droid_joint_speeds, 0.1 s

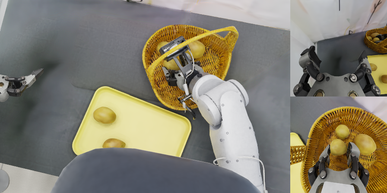R joints -70 -82 63 -86 -73 -19 51, 460 -6 52, 45 53 -72, 71 -70 -8, 53. L joints 118 -86 -123 -125 64 -38 -21, 350 357 229, 93 -23 -28, -24 -97 0, 121. Camera 191 13 1034, 16 4 -99, 23 -97 0

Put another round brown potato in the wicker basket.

[0.01, 0.02, 0.01, 0.01, 0.01, -0.02, 0.00, 0.46, 0.00, 0.00, 0.00, 0.00, 0.00, 0.00, 0.00, 0.00]
